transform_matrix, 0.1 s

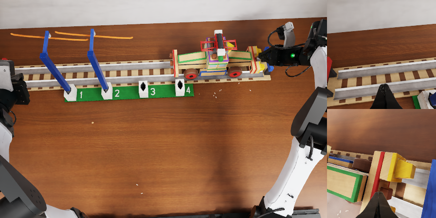R 536 -338 96, 47 57 -67, 24 -81 -53, 0. L 441 439 177, 89 -6 -45, -8 -100 -2, 0. Camera 29 22 899, 37 -1 -93, -4 -100 0
right matrix: 0.850 0.240 0.470 0.536 -0.088 -0.813 0.575 -0.338 0.520 -0.530 -0.670 0.096; gripper: 0.000
left matrix: 0.448 -0.078 0.891 0.441 -0.050 -0.997 -0.062 0.439 0.893 -0.017 -0.450 0.177; gripper: 0.000

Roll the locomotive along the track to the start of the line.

right matrix: 0.850 0.240 0.469 0.536 -0.088 -0.813 0.575 -0.338 0.520 -0.530 -0.670 0.096
left matrix: 0.465 -0.105 0.879 0.436 -0.048 -0.995 -0.093 0.431 0.884 0.001 -0.468 0.130
